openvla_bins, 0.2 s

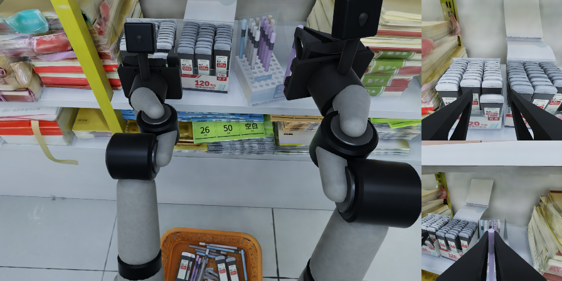R 134 -154 422, -20 -81 55, 98 -17 11, 7. L -99 -164 549, 4 -77 64, 100 2 -3, 47. Base. Camera 1078, 0 -56 -83

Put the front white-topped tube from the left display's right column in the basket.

128 128 128 128 128 128 6 129 131 132 128 128 128 135 128 128 128
